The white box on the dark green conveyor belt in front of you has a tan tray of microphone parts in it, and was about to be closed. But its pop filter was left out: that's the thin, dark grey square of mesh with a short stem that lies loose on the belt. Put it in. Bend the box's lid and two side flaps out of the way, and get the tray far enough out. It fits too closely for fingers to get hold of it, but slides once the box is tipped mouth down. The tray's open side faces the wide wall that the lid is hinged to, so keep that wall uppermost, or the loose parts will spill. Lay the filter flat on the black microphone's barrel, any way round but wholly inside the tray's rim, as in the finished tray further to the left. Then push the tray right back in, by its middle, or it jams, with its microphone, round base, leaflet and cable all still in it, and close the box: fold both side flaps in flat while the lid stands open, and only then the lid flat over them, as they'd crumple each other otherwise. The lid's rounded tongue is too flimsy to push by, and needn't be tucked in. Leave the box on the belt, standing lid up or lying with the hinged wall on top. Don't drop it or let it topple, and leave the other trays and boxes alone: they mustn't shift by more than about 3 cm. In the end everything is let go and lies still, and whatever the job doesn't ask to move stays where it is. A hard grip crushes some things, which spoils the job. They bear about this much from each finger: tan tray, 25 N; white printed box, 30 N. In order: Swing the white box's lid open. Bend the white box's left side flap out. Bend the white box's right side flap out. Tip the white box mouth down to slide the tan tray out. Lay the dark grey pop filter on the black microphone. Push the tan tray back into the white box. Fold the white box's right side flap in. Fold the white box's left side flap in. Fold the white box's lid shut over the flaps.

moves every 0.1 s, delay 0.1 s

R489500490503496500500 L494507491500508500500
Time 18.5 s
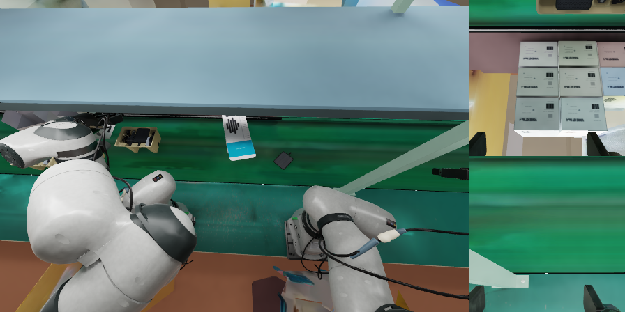C563 R674633303502588547600500495089e572593204 L372632370504554584400500504089e458576241

R478500480505492501500 L488515481499516499500
R470498474507490501500 L481515473500519499500
R471497476506489500500 L481509473502518500500
R472495481505487500500 L487501472506515502500
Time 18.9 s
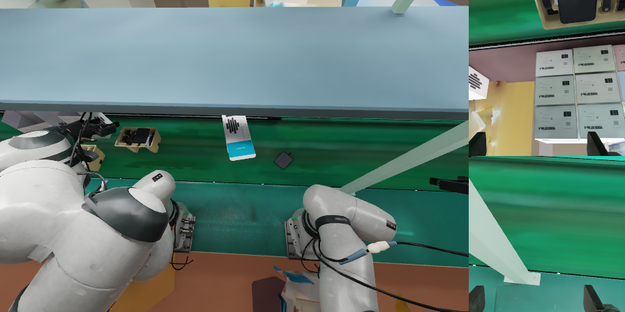C563 R665633295496585553600501507089e568602200 L367637362521554582403500525089e451570244

R472494481505486500500 L488500468507513502500
R471491481504485500500 L490494468509509503500
R470491482504485500500 L491491468510507504500
R470489484503484500500 L494488469512505505500
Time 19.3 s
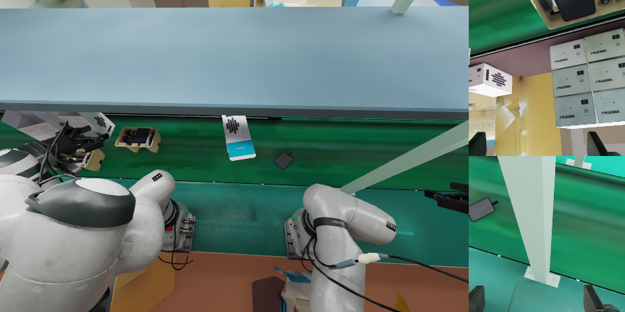C563 R651630286483581556595499531089e564612196 L362635348532544584409490541089e444567244

R470487485502483499500e494502501 L497486469513504505500
R469486488501483498500e495496503 L498483470514502506500
R469486490500483498500 L500483470515502506500e510508492
R468487491499483498500 L502484470516501506500e512509492
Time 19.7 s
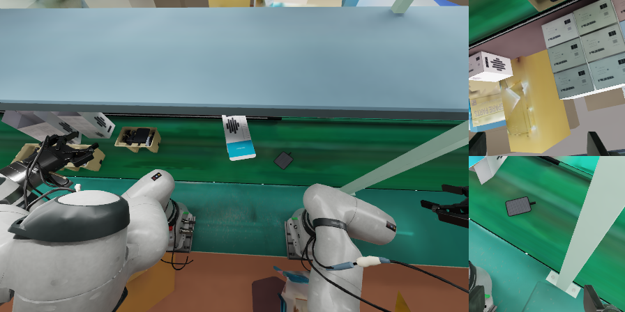C563 R639625281471580552584496554089e563615196 L361628336533529590412473540089e447570240

R468486492500483498500e499496501 L503485470516501507500
R468485495499483497500e498493503 L505486471516500507500
R468485496498484497500 L508487472517501507500
R467486498496485496500 L511493474517502508500
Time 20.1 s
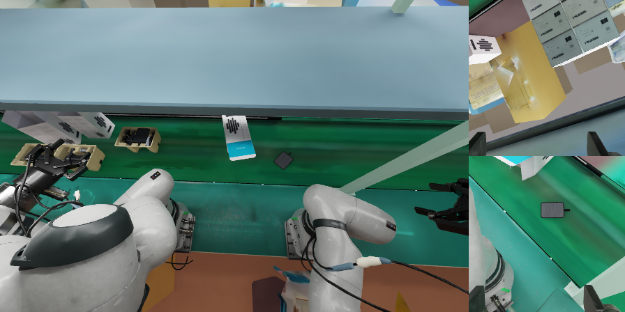C563 R625619278462582542568494573089e563614196 L362622324531509595416455532089e450575235

R468486499496486496500e497493504 L512498476516504508500
R468487501496487495500e494492505 L515505480515507507500
R467488502496488495500 L517511483515509507500
R466489504495489494500 L516516489511510506500
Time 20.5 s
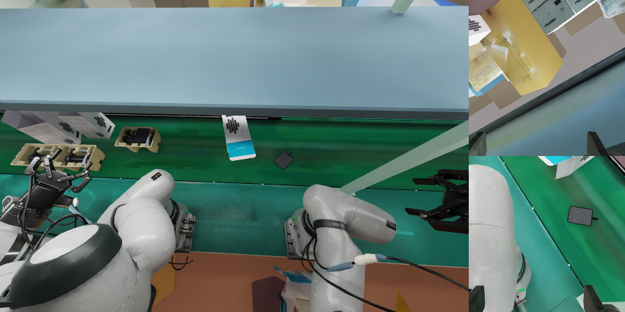C563 R612614278461587530551494586089e562611197 L369623315539491592425439526089e447578229

R466490506494490494500 L514516494508510505500
R467491506494491494500e492494505 L513515496506510505500
R467493506495493493500e488495507 L513516498505510504500
R467493507494494492500 L513517499504510504500
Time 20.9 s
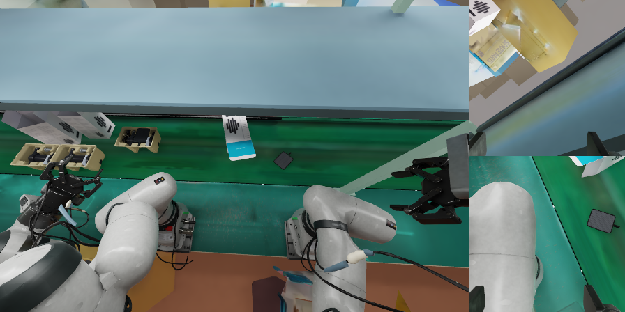C563 R598610281466592517539497592089e559610199 L375629313552486584433432530089e435578224

R466494507494494492500 L513517501504509503500
R466496507494496492500 L513517502504509503500
R466497507494498492500 L513516503504510504500
R465498507494498491500 L513515503503510504500
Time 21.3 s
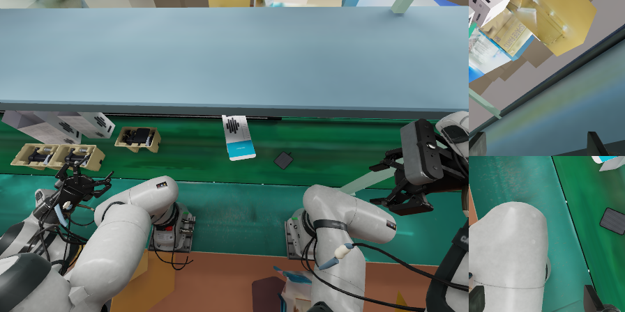C563 R584609283477597507533501595089e554609201 L381636315564484575442426534089e424580221

R465500506494499490500 L513515505503510504500
R466502505494501490500 L515515506504510504500
R466503504495502490500 L515515507504511504500
R466506503496503490500 L515513509504511504500
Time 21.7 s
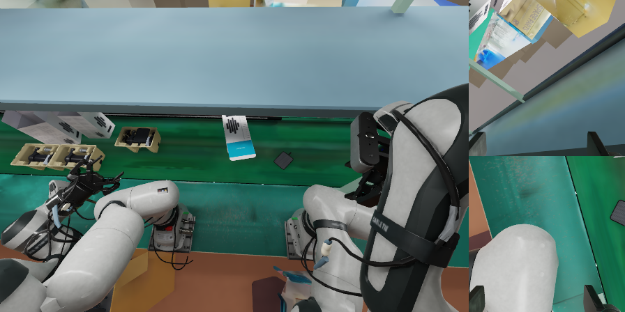C563 R570609286491600498533504594089e549610203 L388642317576485563452421539089e413582219

R466509500496504489500 L515512509504510505500
R466511499496505489500 L516511509504509505500
R467512498496506490500e493511501 L517510510504509505500
R468513497496506491500e497509499 L518508511505510505500
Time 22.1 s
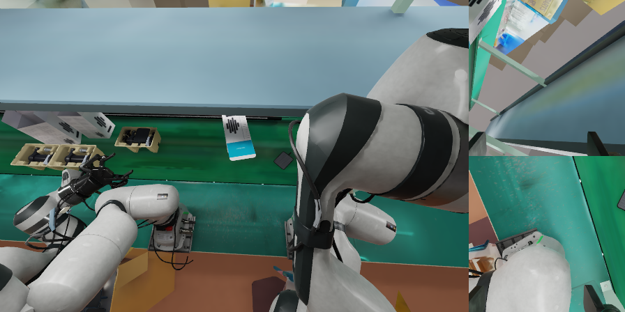C563 R557614285507599493541504591089e543615205 L395646321585487551464416540089e403585218

R469514496497506491500 L518507512505510506500
R470516494498506492500 L521505514507511507500
R471518494498506493500e498512498 L526503517509512509500
R472520494498507494500e503508496 L529500519510512509500
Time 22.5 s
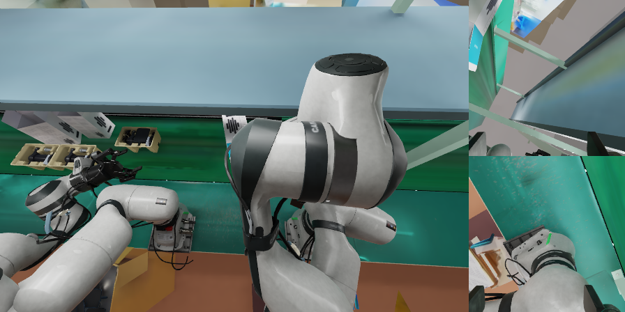C563 R544620283518598488549502587089e541620205 L404648326594492534479409535089e394588219

R472520492498507494500 L528498519511511510500
R473521489499507495500 L523496515511508508500
R473523492499507495500e505507495 L519495513509506507500
R474523493498507496500e508501494 L517495511508506506500
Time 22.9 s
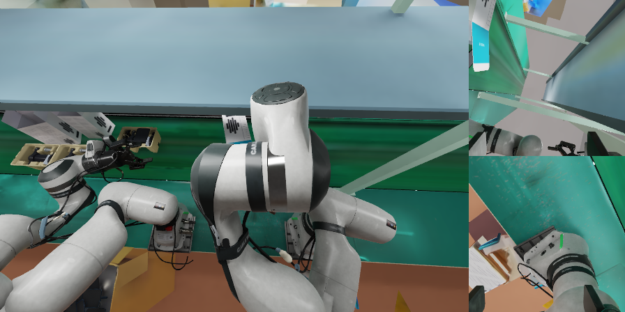C563 R533629280525596484558499581089e541624204 L414647333598499521495403522089e386591221

R474522491498506498500 L517494511509506506500
R475522490499506499500 L517494512510506506500
R475525492499507498500e505503496 L517493512509505505500
R475527495498507498500e508498496 L517493511509505505500
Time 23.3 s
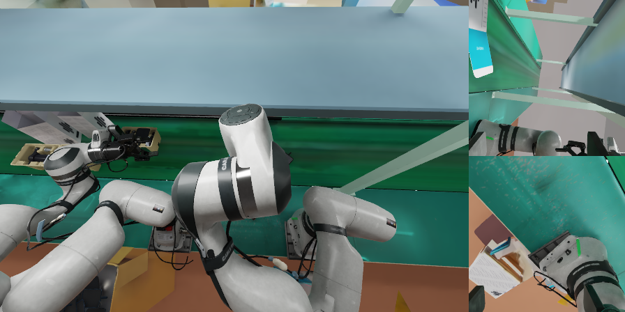C563 R523639276526594479565498576089e543626202 L422644337599506512505400509089e381594222

R475525493498507501500 L516493511510504505500
R476524492498507501500 L516493511510504505500
R476528495498507501500e507499496 L516494511511504505500
R475530497498507501500e509493496 L516495511511505505500
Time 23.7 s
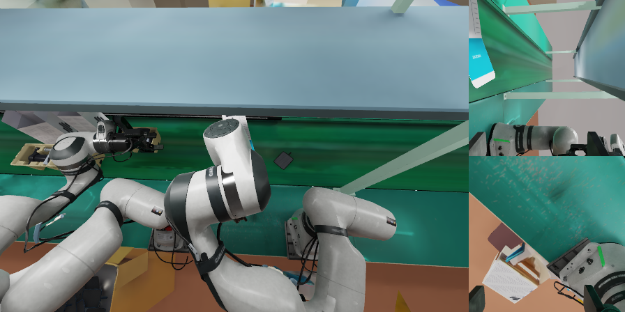C563 R513649273524594474573500569089e544627201 L428641341599512507512401492089e376596224

R476526495498507503500 L515495511510504504500
R478526494497507503500 L515496510510504504500
R477530498497508503500e507492497 L514496509511504504500
R477531502497508504500e509485498 L515497509511504504500
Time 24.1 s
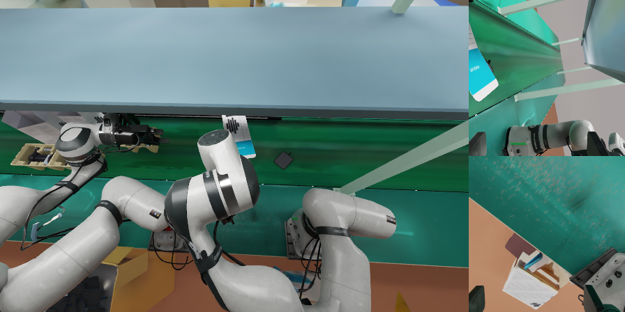C563 R504660272517593469579506560089e546626200 L434640345599517503517405476089e371598227

R477527499496508506500 L514499510511504503500
R478527498496509506500 L514500509512503503500
R479531503497509505500e505490500 L513501509512503503500e491501510
R480532506496509506500e505483501 L515502510514504503460e489501512
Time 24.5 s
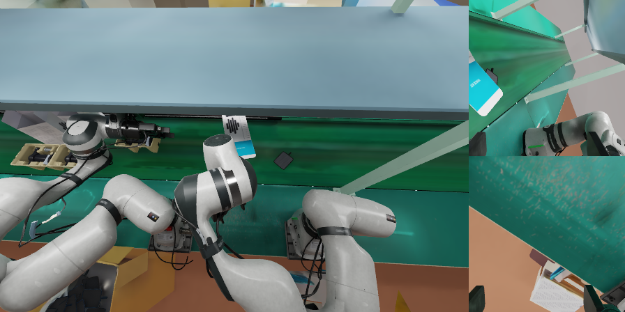C563 R495672273506593463585515550089e548623200 L440639349598521501520411458089e366600232

R480528503495509508500 L517504512516505503460
R482529506495510509500 L519507514517505502460
R483533510495511508500e494495505 L517509513518505501460
R484532513493511510500e491489508 L515513512518504500460
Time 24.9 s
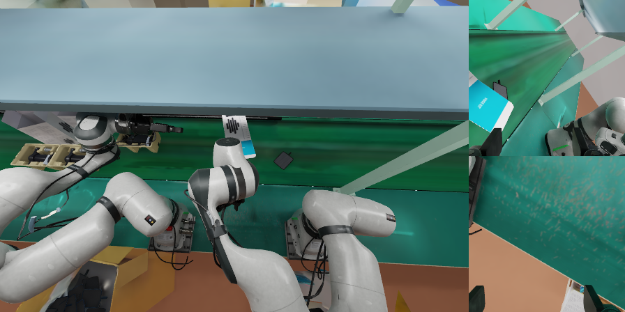C563 R487684275489589456589528536089e547619202 L447642354597524499518426436057e360601238

R486529514492512511500 L514515512518504500460
R491528518492512512500 L514517512518505499460
R494529520492512512500 L513519512517505498463
R499525522491513512500 L512521512517504498473
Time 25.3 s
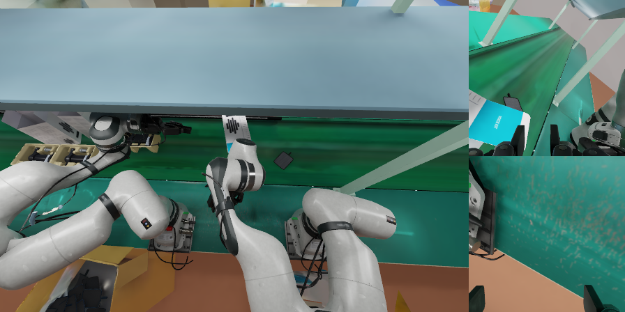C563 R483695282467580450587546515089e541615207 L453649358597523499512445417017e353606247

R503522524491513513500 L511523511517504498483
R509519525491512513500e469478537 L510524510516504497493
R513517525491511512500e467479545 L509525511516504497500
R516511525491511511500 L509527512517504497500
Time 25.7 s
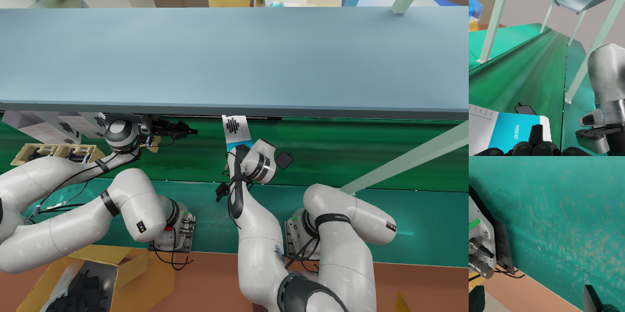C563 R487703292444566449579561493089e529610220 L457658363598520499506468406000e346613256

R519508525492510510500 L508528511517504497500
R523507521493509509500 L507531511516503497500
R524505520493509508500 L507532511516503497500
R526502519493509507500e479495556 L506528509514503498500
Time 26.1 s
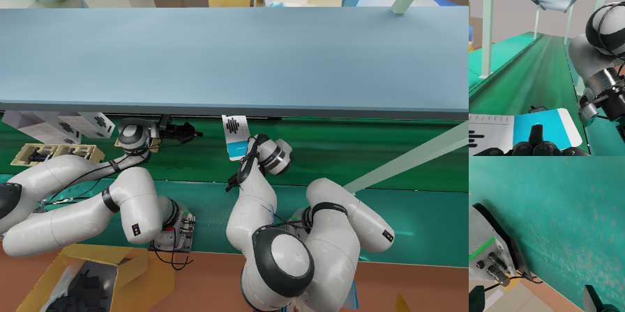C563 R496706302429552452568569475089e517606241 L460671367599517498500492400000e342622266

R528500519494508507500e482497559 L505524508511503498500
R528498517494507507500 L503521507510502499500
R530498516494507505500 L503522507510502499500
R532499514495506504500 L504522507511502500500
